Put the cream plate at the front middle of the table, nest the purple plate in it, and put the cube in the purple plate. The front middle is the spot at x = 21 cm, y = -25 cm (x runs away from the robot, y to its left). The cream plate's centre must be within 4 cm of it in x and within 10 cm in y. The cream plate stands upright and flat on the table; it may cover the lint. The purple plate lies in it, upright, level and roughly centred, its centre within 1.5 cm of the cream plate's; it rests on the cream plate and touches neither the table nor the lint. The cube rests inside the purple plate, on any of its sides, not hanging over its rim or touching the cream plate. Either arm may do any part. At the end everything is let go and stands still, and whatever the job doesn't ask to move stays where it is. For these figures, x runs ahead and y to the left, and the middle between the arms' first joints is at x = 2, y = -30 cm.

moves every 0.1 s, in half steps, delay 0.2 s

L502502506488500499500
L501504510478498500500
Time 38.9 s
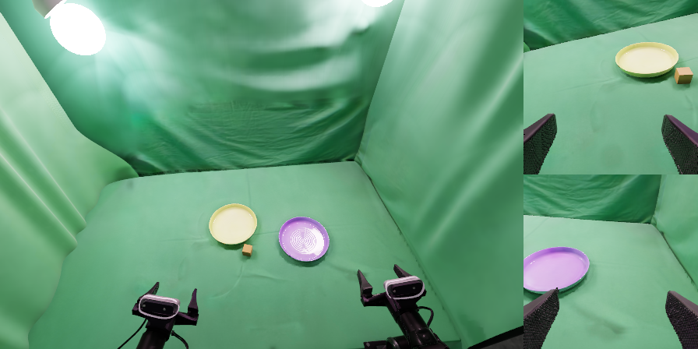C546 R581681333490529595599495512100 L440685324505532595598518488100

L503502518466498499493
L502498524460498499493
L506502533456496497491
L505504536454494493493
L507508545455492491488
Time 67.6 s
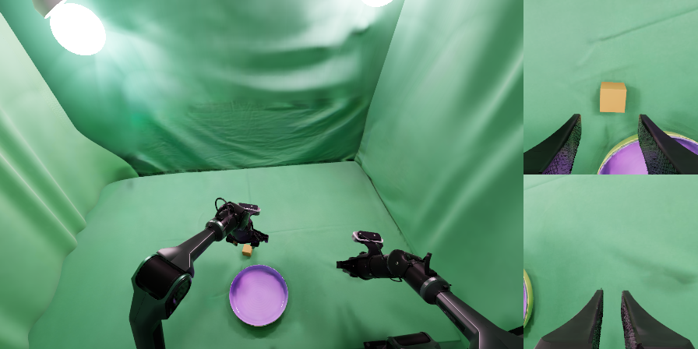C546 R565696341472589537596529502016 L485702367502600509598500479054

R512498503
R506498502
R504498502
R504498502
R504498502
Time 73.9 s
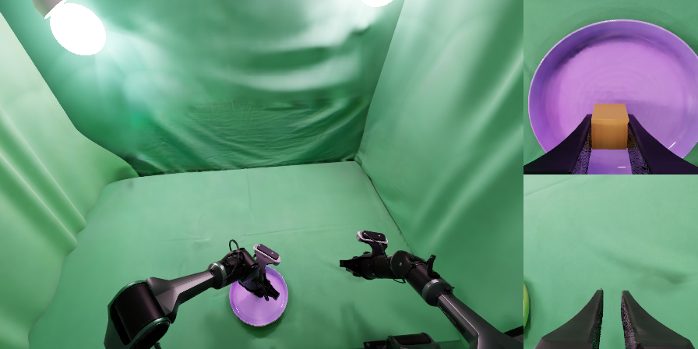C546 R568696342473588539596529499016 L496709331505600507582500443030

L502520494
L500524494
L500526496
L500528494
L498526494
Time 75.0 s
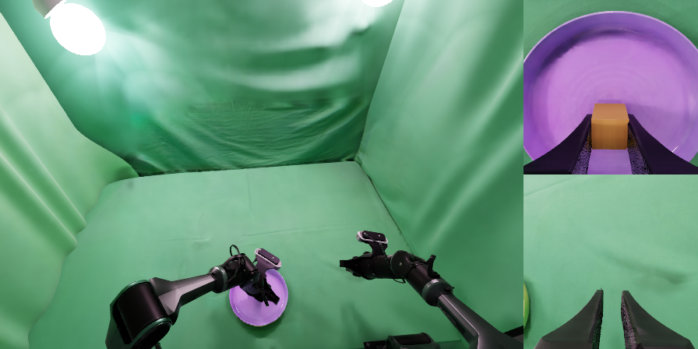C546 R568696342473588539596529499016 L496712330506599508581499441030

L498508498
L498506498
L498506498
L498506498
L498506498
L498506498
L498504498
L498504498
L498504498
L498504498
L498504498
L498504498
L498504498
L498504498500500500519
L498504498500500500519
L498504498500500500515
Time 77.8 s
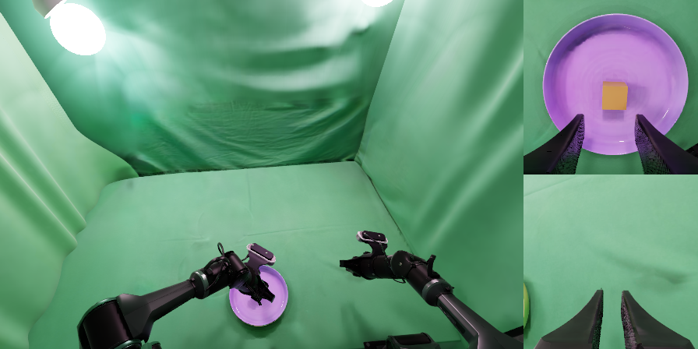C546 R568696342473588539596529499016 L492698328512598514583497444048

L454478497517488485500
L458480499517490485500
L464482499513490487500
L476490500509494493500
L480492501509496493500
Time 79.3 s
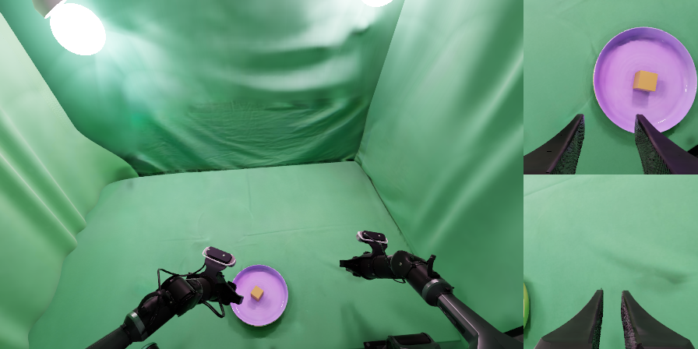C546 R568696342473588539596529499016 L475688326527589536589491456048

L496502500
L498502500
hold
hold
hold
hold
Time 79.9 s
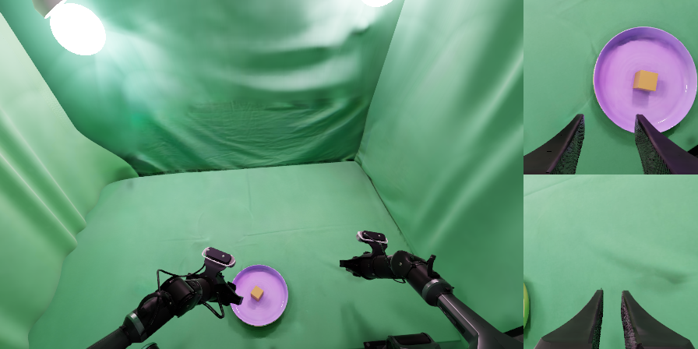C546 R568696342473588539596529499016 L475688326527589536589491456048

hold
hold
hold
hold
hold
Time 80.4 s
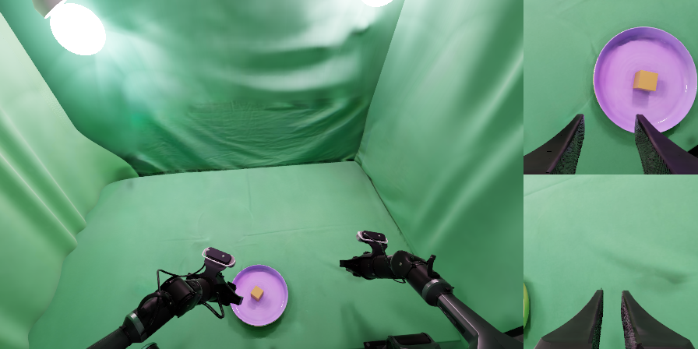C546 R568696342473588539596529499016 L475688326527589536589491456048

hold
hold
hold
hold
hold
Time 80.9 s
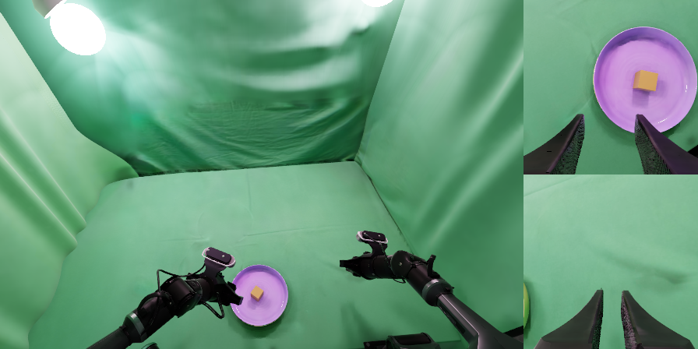C546 R568696342473588539596529499016 L475688326527589536589491456048

done
